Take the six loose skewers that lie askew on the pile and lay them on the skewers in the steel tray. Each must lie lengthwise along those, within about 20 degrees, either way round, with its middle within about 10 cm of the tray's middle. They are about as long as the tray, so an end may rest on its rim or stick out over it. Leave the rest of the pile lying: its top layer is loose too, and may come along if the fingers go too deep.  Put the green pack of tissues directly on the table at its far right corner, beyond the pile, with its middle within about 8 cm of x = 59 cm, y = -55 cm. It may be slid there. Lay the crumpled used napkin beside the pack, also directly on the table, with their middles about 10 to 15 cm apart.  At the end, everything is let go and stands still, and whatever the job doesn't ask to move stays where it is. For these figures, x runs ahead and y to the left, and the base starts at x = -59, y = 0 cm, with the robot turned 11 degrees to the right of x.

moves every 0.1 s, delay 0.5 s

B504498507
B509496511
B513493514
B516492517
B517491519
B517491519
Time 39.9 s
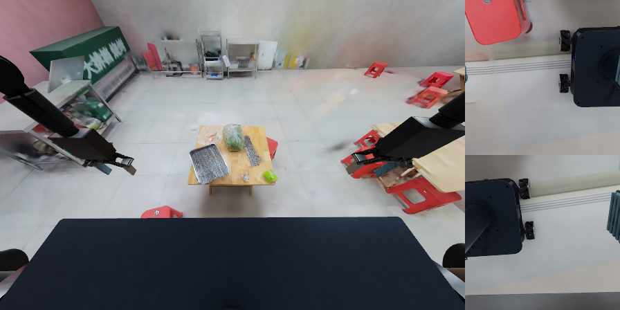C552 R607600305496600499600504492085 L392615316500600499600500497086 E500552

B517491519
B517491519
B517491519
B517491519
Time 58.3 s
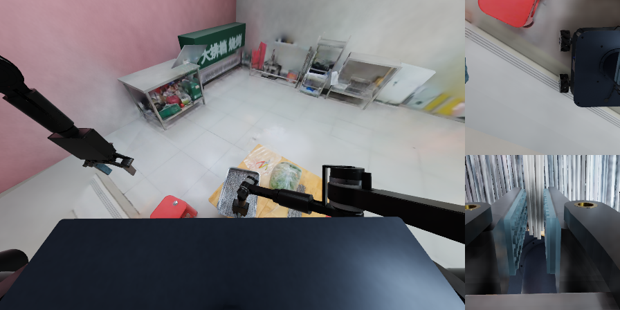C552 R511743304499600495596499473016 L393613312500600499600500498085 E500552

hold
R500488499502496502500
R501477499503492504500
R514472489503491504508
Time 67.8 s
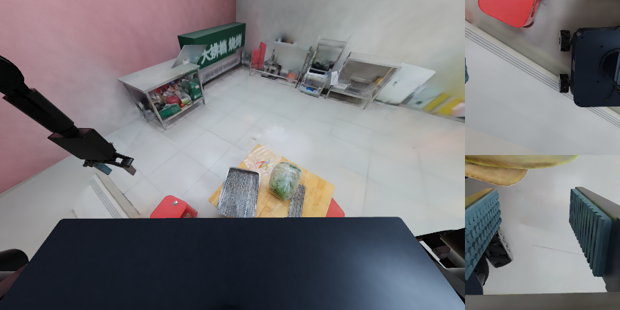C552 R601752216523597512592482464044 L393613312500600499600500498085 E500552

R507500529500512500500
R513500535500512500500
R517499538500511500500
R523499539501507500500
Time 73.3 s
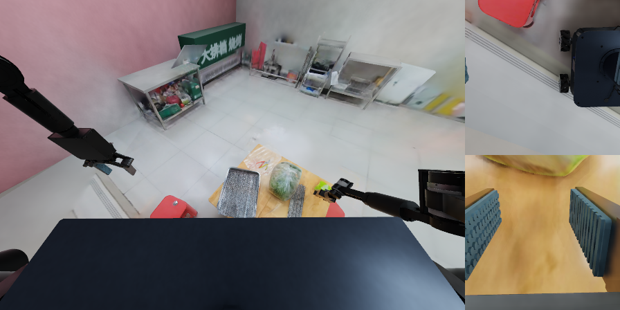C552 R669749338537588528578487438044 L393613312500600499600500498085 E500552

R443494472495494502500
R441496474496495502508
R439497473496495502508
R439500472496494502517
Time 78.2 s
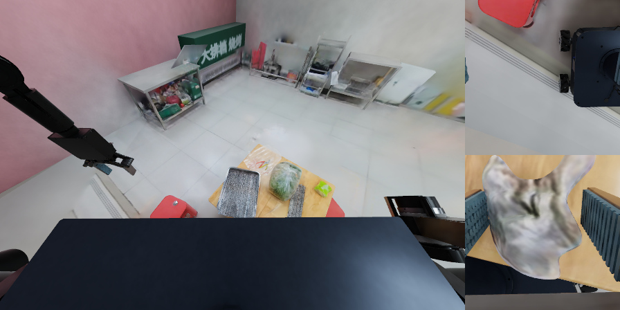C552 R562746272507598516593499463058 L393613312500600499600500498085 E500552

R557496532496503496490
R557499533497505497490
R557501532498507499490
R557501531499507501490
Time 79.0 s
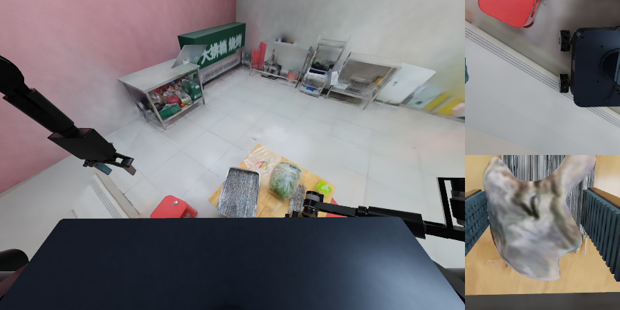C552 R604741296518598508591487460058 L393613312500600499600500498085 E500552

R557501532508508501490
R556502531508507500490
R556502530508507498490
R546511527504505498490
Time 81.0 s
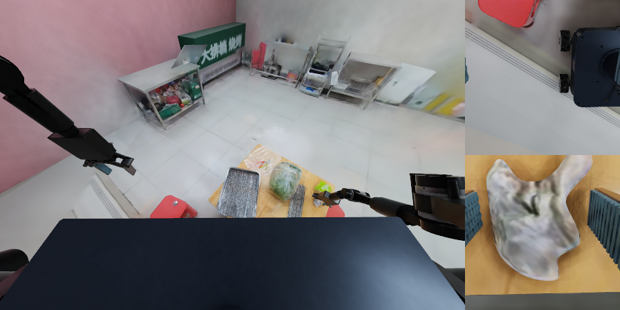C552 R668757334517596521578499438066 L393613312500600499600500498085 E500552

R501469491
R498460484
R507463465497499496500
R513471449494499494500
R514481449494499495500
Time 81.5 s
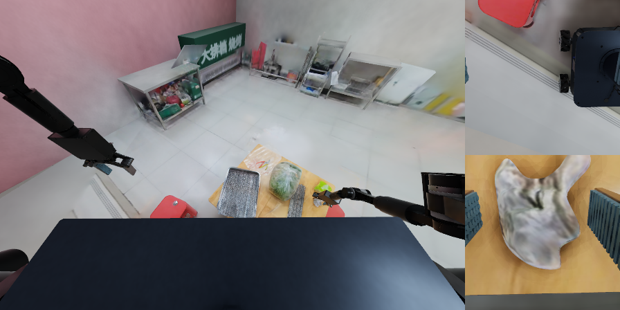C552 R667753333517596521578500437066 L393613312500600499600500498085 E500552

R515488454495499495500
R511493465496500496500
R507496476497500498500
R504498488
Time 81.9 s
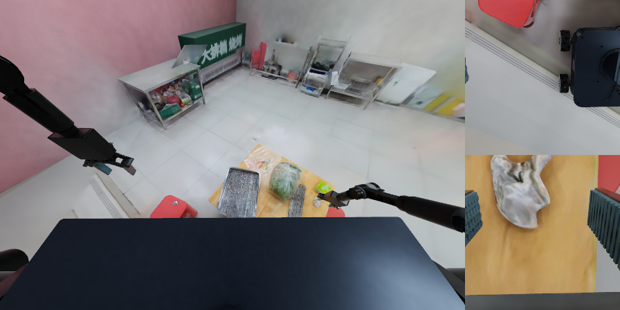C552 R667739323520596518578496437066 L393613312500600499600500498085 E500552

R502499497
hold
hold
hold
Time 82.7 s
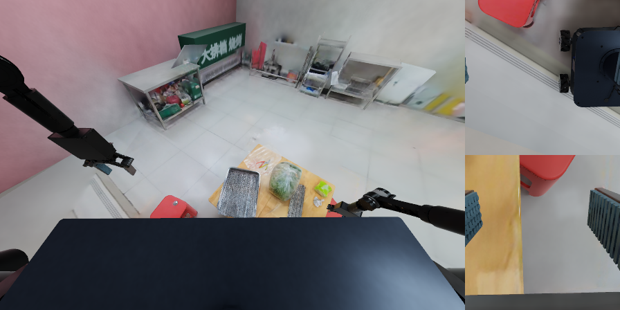C552 R672734304526596511578486438066 L393613312500600499600500498085 E500552

hold
hold
hold
hold
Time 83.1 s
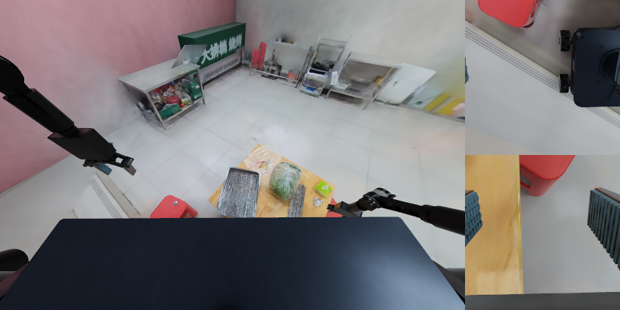C552 R672734304526596511578486438066 L393613312500600499600500498085 E500552

hold
hold
hold
hold
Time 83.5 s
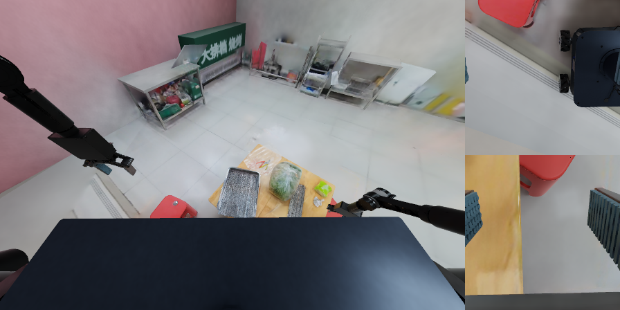C552 R672734304526596511578486438066 L393613312500600499600500498085 E500552

done
